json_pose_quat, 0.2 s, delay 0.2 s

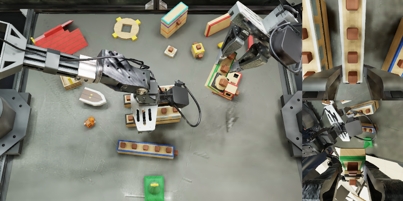R 37 -141 307, -35 59 -73, -28 -81 -52, 31. L 15 41 52, 0 0 -100, -99 -11 0, 31. Camera -267 12 839, 38 0 -92, 1 -100 0
{"right": {"position": [0.037, -0.141, 0.307], "rotation": [0.299, -0.927, 0.080, 0.213], "gripper": 0.031}, "left": {"position": [0.015, 0.041, 0.052], "rotation": [0.002, -0.745, 0.667, -0.002], "gripper": 0.031}}

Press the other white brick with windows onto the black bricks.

{"right": {"rotation": [0.298, -0.927, 0.080, 0.213], "gripper": 0.000}, "left": {"position": [0.015, 0.040, 0.051], "rotation": [0.000, -0.745, 0.667, -0.003], "gripper": 0.048}}
